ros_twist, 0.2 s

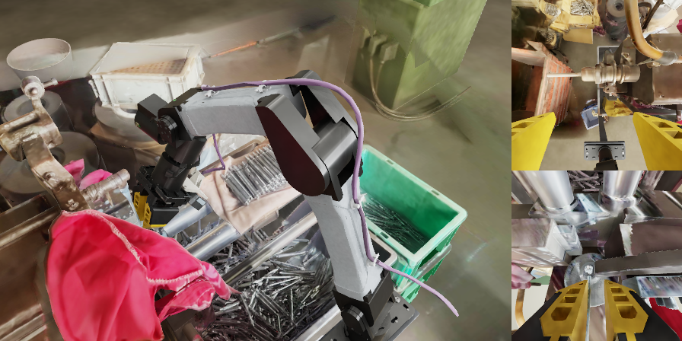R 377 -118 95, 0 64 -77, -100 0 1, 17. L 280 353 296, 46 -1 -89, 0 -100 1, 93. Camera -102 4 706, 53 -43 -73, -63 -78 -1

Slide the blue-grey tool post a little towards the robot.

right_twist: {linear: {x: -0.038, y: -0.008, z: 0.003}, angular: {x: -0.02, y: -0.06, z: -0.01}}
right_gripper: {position: 0.016}
left_twist: {linear: {x: 0.000, y: 0.000, z: 0.000}, angular: {x: 0.00, y: 0.00, z: 0.00}}
left_gripper: {position: 0.093}
